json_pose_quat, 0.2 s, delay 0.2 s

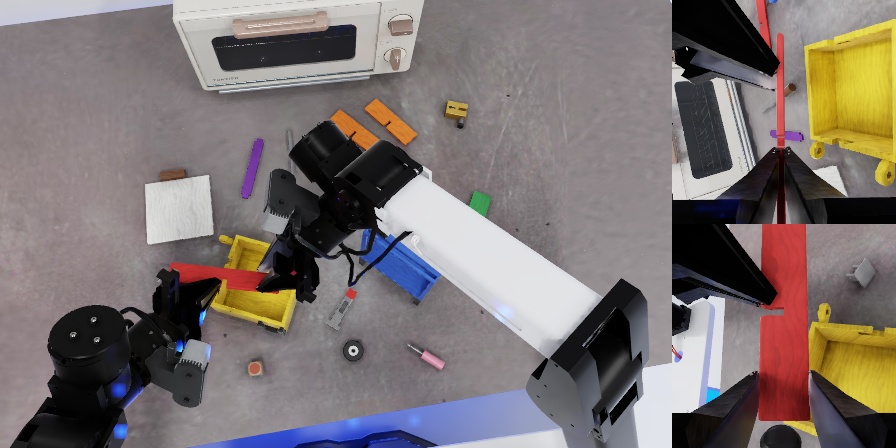R 323 80 136, -29 73 -62, 87 -6 -48, 31. L 316 146 149, 66 -54 -53, -45 28 -85, 4. Camera 153 10 764, 34 -4 -94, -14 -99 0
{"right": {"position": [0.323, 0.080, 0.136], "rotation": [0.422, -0.719, -0.539, -0.116], "gripper": 0.031}, "left": {"position": [0.316, 0.146, 0.149], "rotation": [0.194, -0.399, 0.777, -0.446], "gripper": 0.004}}

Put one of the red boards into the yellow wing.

{"right": {"rotation": [0.423, -0.719, -0.539, -0.116], "gripper": 0.048}, "left": {"position": [0.317, 0.148, 0.148], "rotation": [0.199, -0.402, 0.776, -0.443], "gripper": 0.000}}
